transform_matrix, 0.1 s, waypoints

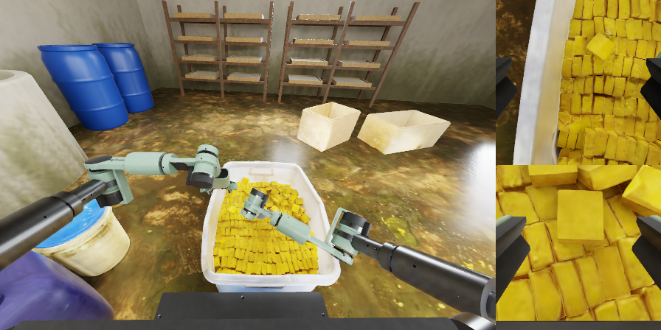R 681 -99 270, 62 -25 -74, -36 -93 1, 63. L 624 105 473, 42 2 -91, 8 -100 1, 74. Base. Camera 102 -2 1027, 79 -2 -61, -1 -100 2
right matrix: 0.693 -0.362 0.623 0.681 -0.260 -0.932 -0.251 -0.099 0.672 0.012 -0.740 0.270; gripper: 0.063
left matrix: 0.902 0.076 0.424 0.624 0.074 -0.997 0.022 0.105 0.425 0.011 -0.905 0.473; gripper: 0.074
base: 0.000 0.000 0.000

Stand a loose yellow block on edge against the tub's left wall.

right matrix: 0.696 -0.367 0.617 0.685 -0.266 -0.930 -0.253 -0.101 0.667 0.012 -0.745 0.262; gripper: 0.058
left matrix: 0.902 0.077 0.424 0.624 0.074 -0.997 0.022 0.105 0.425 0.011 -0.905 0.473; gripper: 0.075
base: 0.000 -0.001 0.000
